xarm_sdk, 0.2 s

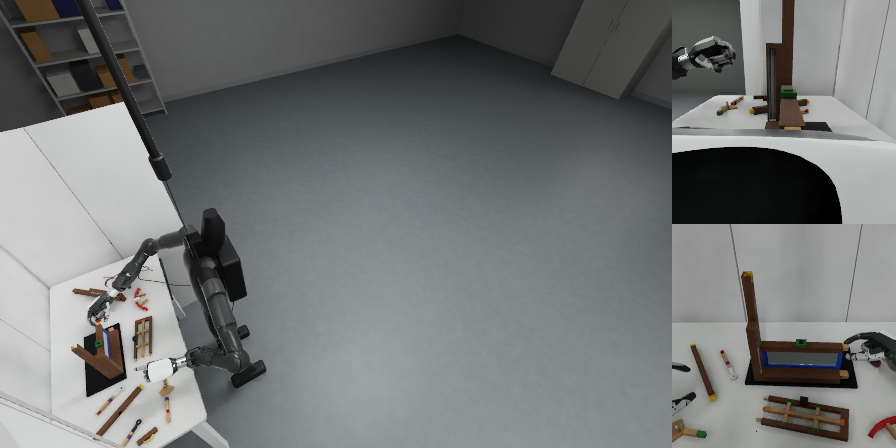R 565 -126 116, 5 100 0, 100 -5 1, 35, tips -60 125 174, -55 183 167, -41 122 106, -58 127 97, -85 124 93. L 404 265 169, 65 -61 -45, 70 25 67, 46, tips -5 119 188, -5 185 181, 5 124 115, 24 130 113, 45 130 116. Camera -29 1224 1692, -37 -59 -72, -84 53 0
right.set_servo_cartesian([565.2, -125.7, 115.6, 85.2, -89.2, -177.8])
right.set_gripper_position(312)
right.move_thumb(-60.0, 125.1, 173.9)
right.move_index(-54.6, 183.3, 166.7)
right.move_middle(-40.7, 121.9, 105.7)
right.move_ring(-58.5, 127.2, 97.2)
right.move_little(-85.2, 123.8, 92.6)
left.set_servo_cartesian([403.9, 264.8, 168.5, 124.0, 36.1, 68.6])
left.set_gripper_position(411)
left.move_thumb(-4.9, 118.8, 187.7)
left.move_index(-5.4, 185.1, 181.4)
left.move_middle(4.7, 123.7, 114.6)
left.move_ring(23.5, 129.6, 112.7)
left.move_little(44.6, 130.3, 116.5)

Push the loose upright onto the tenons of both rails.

right.set_servo_cartesian([569.0, -137.6, 116.7, 83.2, -89.0, -177.1])
right.set_gripper_position(368)
right.move_thumb(-59.9, 125.8, 173.7)
right.move_index(-54.5, 182.6, 166.7)
left.set_servo_cartesian([403.8, 265.0, 168.4, 124.1, 36.1, 68.7])
left.set_gripper_position(447)
left.move_thumb(-4.9, 118.9, 187.7)
left.move_index(-5.4, 185.0, 181.4)
